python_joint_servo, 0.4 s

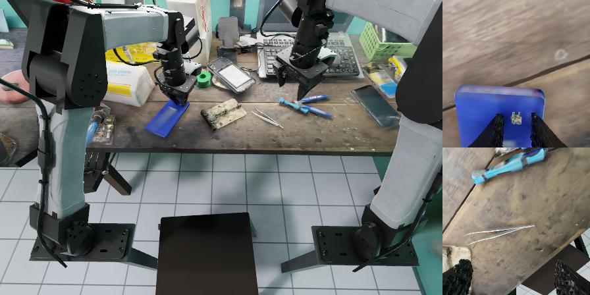R joints 21 114 101 -77 0 72, 355 -173 125, -1 1 -100, -79 -62 0, 62. L joints -24 132 105 -64 0 -1, 400 133 25, -1 1 -100, -40 -92 0, 23. Camera -82 0 567, 51 1 -86, 1 -100 0
right.servo_j([0.363, 1.995, 1.768, -1.340, -0.003, 1.257])
right.gripper.move(0.062)
left.servo_j([-0.420, 2.298, 1.835, -1.119, 0.004, -0.015])
left.gripper.move(0.023)

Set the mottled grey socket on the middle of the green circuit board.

right.gripper.move(0.063)
left.servo_j([-0.419, 2.289, 1.828, -1.115, 0.009, -0.012])
left.gripper.move(0.012)
